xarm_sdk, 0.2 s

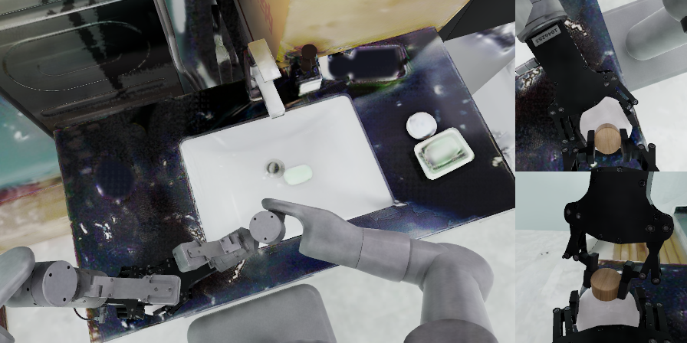R 251 163 227, -16 96 -21, 99 17 0, 64. L 251 171 261, -10 -32 -94, -96 30 1, 28. Camera 154 -17 1084, 30 -10 -95, -31 -95 0
right.set_servo_cartesian([250.8, 162.6, 227.4, 179.6, -77.8, 100.1])
right.set_gripper_position(775)
left.set_servo_cartesian([250.7, 171.5, 261.3, 179.6, -19.6, -107.1])
left.set_gripper_position(341)

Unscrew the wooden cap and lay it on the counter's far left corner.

right.set_servo_cartesian([250.9, 162.5, 227.4, 179.9, -77.8, 99.8])
right.set_gripper_position(582)
left.set_servo_cartesian([250.9, 168.9, 271.8, 180.1, -19.9, -107.5])
left.set_gripper_position(164)
